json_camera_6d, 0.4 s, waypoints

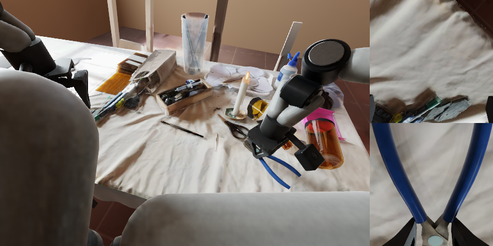R 207 80 456, 0 69 73, -82 42 -39, 28. L -261 -33 360, 1 70 71, -94 25 -23, 89. Base. Camera 428, 0 -70 -72
{"right": {"position": [0.207, 0.080, 0.456], "rotation": [0.570, 0.596, -0.565, -0.821, 0.417, -0.389], "gripper": 0.028}, "left": {"position": [-0.261, -0.033, 0.360], "rotation": [0.342, 0.668, -0.661, -0.940, 0.249, -0.235], "gripper": 0.089}, "base": [0.000, 0.000, 0.000]}

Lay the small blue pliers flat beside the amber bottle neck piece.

{"right": {"position": [0.222, 0.088, 0.452], "rotation": [0.770, 0.468, -0.435, -0.639, 0.571, -0.517], "gripper": 0.005}, "left": {"position": [-0.261, -0.033, 0.360], "rotation": [0.343, 0.668, -0.661, -0.939, 0.250, -0.235], "gripper": 0.089}, "base": [0.000, 0.000, 0.000]}
